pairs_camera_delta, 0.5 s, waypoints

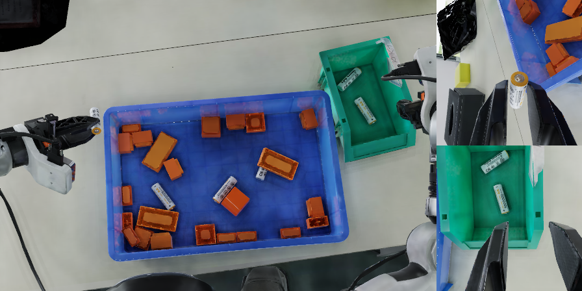R 295 -62 855, -10 -19 98, 97 -22 5, 33. L -189 -25 846, 78 -28 55, -20 73 66, 14. Camera 932, 0 -26 -97

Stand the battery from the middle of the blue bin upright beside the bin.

R: position x=+3 y=-3 z=+3 rotation rx=+1.3 ry=-0.4 rz=+1.4 grip=+1 | L: position x=-63 y=-18 z=+6 rotation rx=-17.6 ry=+13.2 rz=-30.6 grip=-14
